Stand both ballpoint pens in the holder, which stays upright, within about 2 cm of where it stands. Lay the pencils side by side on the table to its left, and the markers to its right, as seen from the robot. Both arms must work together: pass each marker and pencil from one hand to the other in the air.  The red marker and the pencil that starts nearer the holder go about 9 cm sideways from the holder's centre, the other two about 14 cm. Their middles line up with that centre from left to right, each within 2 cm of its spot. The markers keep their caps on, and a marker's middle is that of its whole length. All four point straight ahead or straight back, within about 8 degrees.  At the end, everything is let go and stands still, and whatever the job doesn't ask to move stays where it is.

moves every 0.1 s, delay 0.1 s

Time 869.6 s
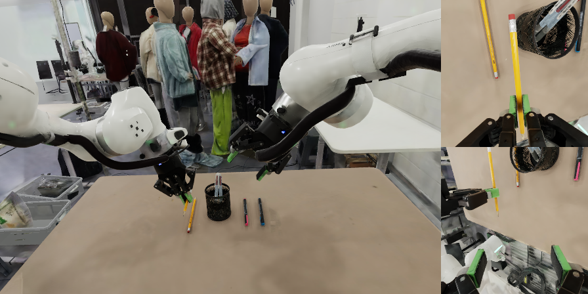C526 R509588397439579503579561497080e608513293 L469620411528596498596472495007e393513316

L483523520501499511494
L482524521500500511494
L483523521500500512494
L483522522501500511494
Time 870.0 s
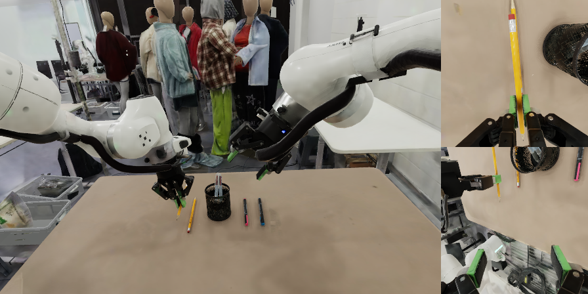C526 R509588397439579502579561497080e608513293 L462629418513599498599487495007e397516325

L484523520501500511494
L486524517501500510494
L492525512501500507494
L498525506
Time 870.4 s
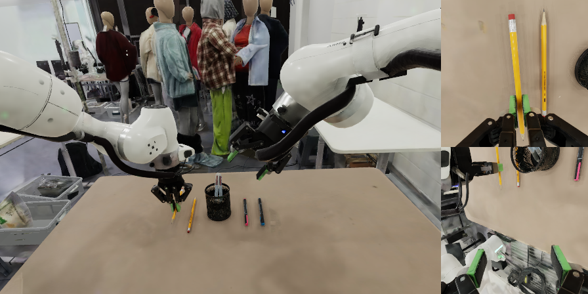C526 R509588397439579502579561497080e608513293 L456639425500600499600500495007e401520332

L499520502
L499515501
L500506501
hold
